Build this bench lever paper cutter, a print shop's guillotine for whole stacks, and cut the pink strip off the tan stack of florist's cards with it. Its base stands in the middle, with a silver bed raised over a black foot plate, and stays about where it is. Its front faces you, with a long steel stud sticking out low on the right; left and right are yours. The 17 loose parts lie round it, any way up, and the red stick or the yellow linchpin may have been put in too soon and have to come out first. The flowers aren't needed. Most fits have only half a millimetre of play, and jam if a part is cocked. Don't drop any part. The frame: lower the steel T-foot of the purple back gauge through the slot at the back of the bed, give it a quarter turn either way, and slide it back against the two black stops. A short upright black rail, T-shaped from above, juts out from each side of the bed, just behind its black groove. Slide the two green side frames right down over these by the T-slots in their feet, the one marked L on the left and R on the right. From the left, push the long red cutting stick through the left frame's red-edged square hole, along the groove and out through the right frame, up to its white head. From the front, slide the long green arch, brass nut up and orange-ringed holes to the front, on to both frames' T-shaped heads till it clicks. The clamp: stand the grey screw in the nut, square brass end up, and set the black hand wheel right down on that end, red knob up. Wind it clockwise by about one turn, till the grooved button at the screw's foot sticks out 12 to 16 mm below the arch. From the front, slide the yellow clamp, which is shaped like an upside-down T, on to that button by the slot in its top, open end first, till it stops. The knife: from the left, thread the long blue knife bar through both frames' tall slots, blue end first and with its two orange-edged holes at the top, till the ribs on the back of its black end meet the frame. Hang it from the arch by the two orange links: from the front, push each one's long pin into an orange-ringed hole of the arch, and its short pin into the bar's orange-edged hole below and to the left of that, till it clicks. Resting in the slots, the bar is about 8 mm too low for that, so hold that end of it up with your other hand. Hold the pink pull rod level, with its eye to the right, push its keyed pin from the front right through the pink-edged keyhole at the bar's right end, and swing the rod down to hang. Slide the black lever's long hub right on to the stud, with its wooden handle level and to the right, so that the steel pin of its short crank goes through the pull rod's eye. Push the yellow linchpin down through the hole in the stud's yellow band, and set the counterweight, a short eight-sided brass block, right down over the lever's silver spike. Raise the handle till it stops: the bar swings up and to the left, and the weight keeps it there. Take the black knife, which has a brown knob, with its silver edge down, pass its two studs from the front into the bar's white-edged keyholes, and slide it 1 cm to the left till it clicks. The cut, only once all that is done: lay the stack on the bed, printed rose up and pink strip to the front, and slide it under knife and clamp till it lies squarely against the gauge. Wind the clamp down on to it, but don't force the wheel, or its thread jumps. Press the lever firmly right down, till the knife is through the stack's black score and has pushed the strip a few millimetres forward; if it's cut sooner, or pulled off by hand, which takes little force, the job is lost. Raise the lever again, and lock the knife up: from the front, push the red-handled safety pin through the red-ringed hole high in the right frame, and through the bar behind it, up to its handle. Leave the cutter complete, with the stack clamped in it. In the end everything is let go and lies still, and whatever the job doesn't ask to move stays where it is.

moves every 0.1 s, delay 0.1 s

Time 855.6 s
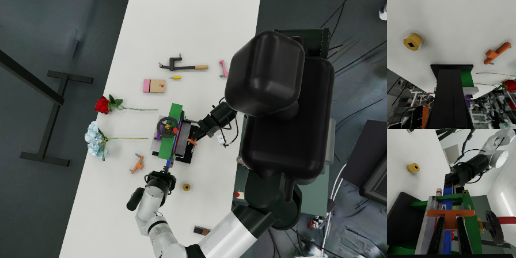C577 R501767299424520439473404503020e596729372 L470779264512587548403500523022e496681199

L503501509
L503501510
L504501510
L503500508
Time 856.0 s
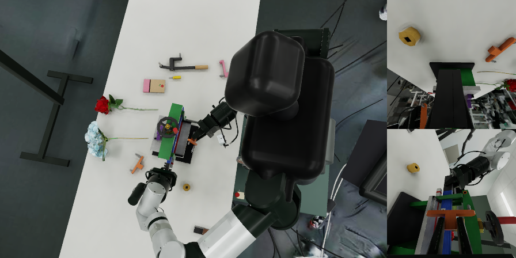C577 R501767299424520439473404503020e596729372 L471779267512587548403500523022e494681201

L503500508
L503501509
L504501510
L503501510
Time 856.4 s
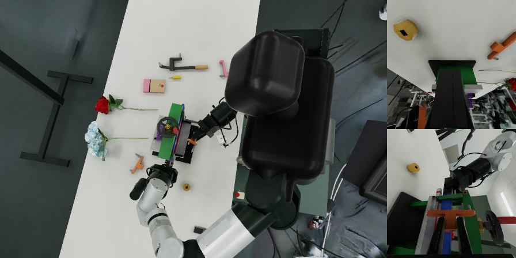C577 R501767299424520439473404503020e596729372 L472779271512587548403500523022e493682203

L503501508
L502501504
hold
hold
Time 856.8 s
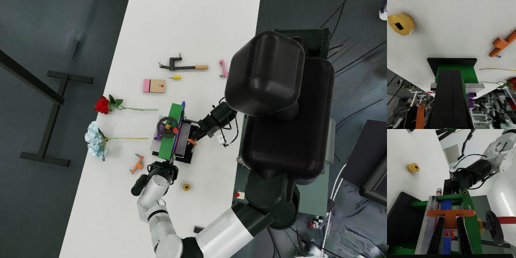C577 R501767299424520439473404503020e596729372 L473780273512587548403500523022e492681204

hold
L501497499498500500490
L501493498496500501490
L501493499497500501490
L501494498496500501490
L500492497495500501490
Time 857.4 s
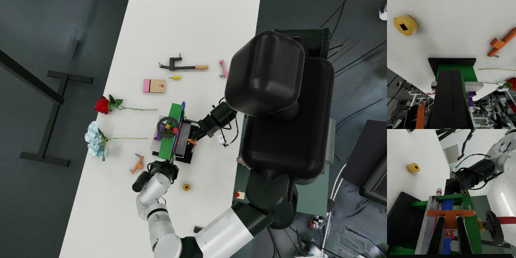C577 R501767299424520439473404503020e596729372 L473777273511589545403500523022e491678205

L500494498497500500490
L500494498496500501490
L501492497495500501490
L500494497497501501490
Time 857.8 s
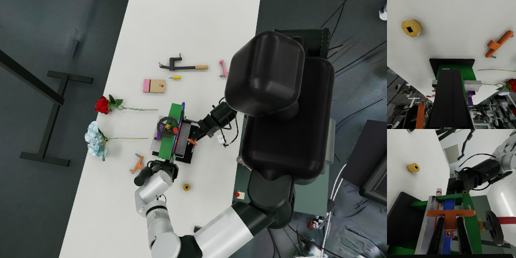C577 R501767299424520439473404503020e596729372 L473775273509591539403500522022e490675206

L500498498
L501500498
L501500498
L501501498
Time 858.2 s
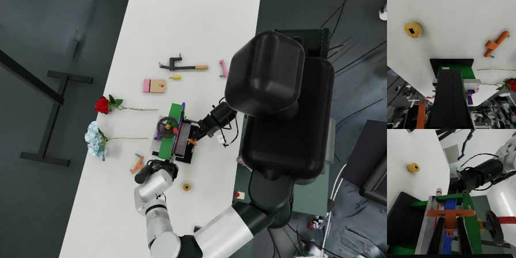C577 R501767299424520439473404503020e596729372 L473774272509592538403500523022e490673206

L501501498
L501501498
L501501498
L501501498
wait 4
R501501499501499500490e499500501
R502502497506497503490e498500502
R504504495512495506490e498500501
R505505493516494509490e498500501
R505505493520493511490e498500501
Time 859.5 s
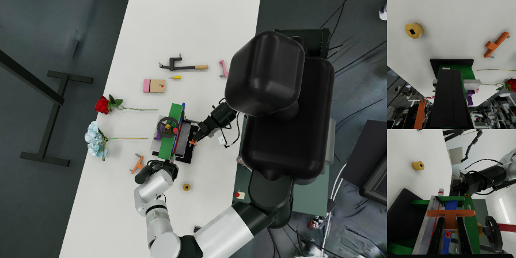C577 R502769298425523437479403490020e596729373 L473774272509592538403500523022e490673206

R504504494523493513490e498500501
R503503495525493515490e498500501
R502502497525493517490e498500501
R500499498525493518490e497500502
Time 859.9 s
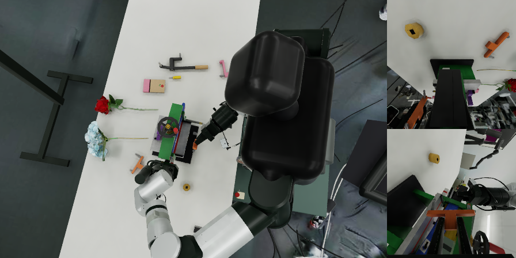C577 R503770295426529439501410456020e595729373 L473774272509592538403500523022e490673206

R498496500524495518490e496500503
R497493500522496518490e497500502
R496492501519496516490e497500501
R497492501516497513490e498500501
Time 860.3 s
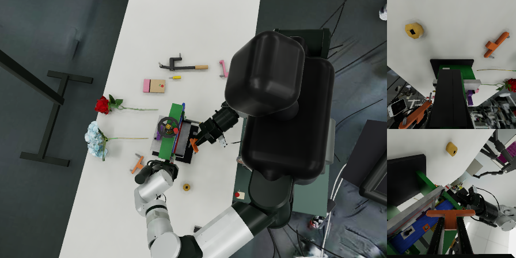C577 R502769295423530444525433430020e594729373 L473774272509592538403500523022e490673206

R497493501512498510490e498500501
R499496500507499506490e499500501
R499498500502500503490e499500500
hold
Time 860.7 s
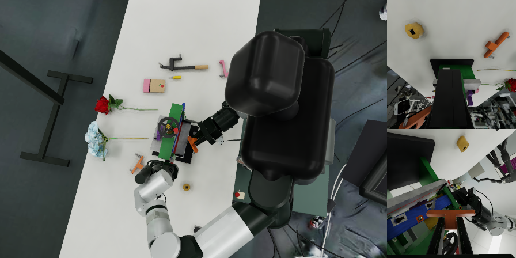C577 R501766296420528446534448422020e593729374 L473774272509592538403500523022e490673206

hold
hold
hold
R501502501504499502490e499500501
R501506502513499507490e498500501
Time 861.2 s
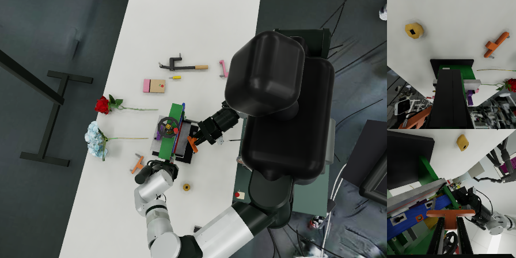C577 R501766296420528446535449422020e593729374 L473774272509592538403500523022e490673206

R501509505521499513490e497501500
R502507504524498517490e498501499
R502503503522499516490e498501499
R502500501515499511490e499501499
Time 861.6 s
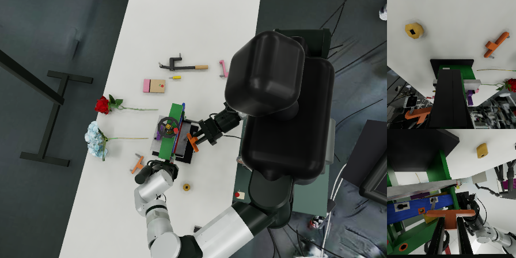C577 R502769297416527453543482412020e592730374 L473774272509592538403500523022e490673206

R501498499506499505490e499501499
hold
hold
hold
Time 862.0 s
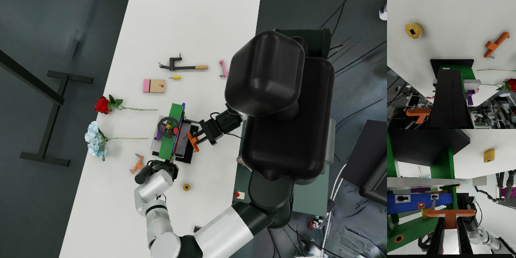C577 R502768297415525454545493411020e592730374 L473774272509592538403500523022e490673206

hold
R500502501502501502490e500501499
R500505504509501507490e499501498
R501507506517501512490e498502497
R502505507521501516490e497502497
R504502504520500517490e497502496
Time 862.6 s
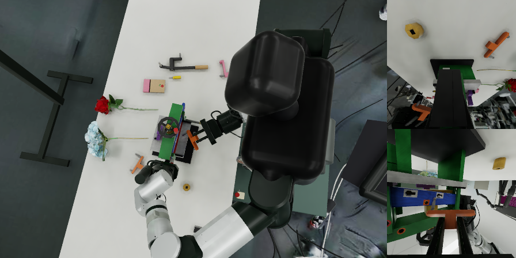C577 R502770300411521460543515411020e591730373 L473774272509592538403500523022e490673206

R505499500517499515490e497502497
R504498499511499510490e498501498
R502499499504499504490e499501499
hold
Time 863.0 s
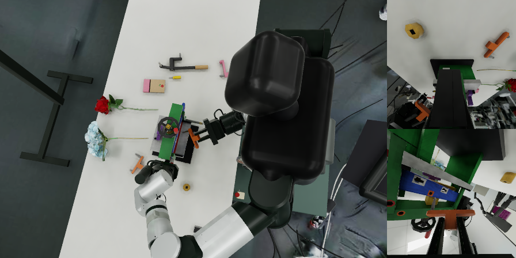C577 R504770300408512462539540417020e590731372 L473774272509592538403500523022e490673206

hold
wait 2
R498501502502501503490e499501498
R495501508508505509490e497504492
R493499513513509516490e495506486
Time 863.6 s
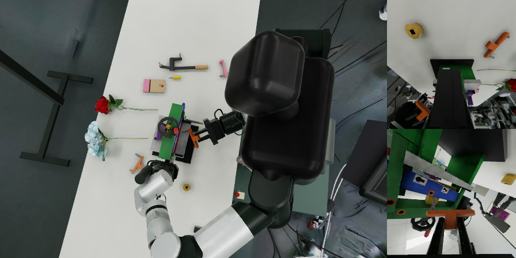C577 R504770301407510464536544418020e590731371 L473774272509592538403500523022e490673206

R496495511515508520490e494507483
R501493506513506519490e494506484
R502494503508504513490e495504489
R501497500503502505490e498502495
